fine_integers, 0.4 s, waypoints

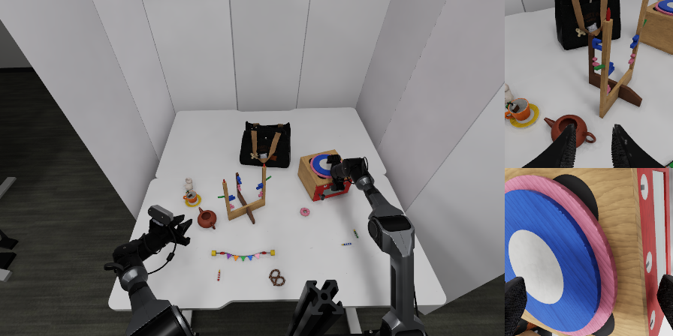R 593 -249 142, 56 7 -82, -82 -6 -57, 99. L 305 309 253, 78 -44 -45, -50 -87 -2, 26. Camera -129 78 961, 68 1 -73, 0 -100 -2
59307,-24883,14209,-19375,17841,-5340,9887,30460,30939,25303,23943,-6613,14755,2621

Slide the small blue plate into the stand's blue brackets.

59247,-25213,13887,-19498,17845,-5305,9972,30346,30446,25447,23608,-6614,14726,2692
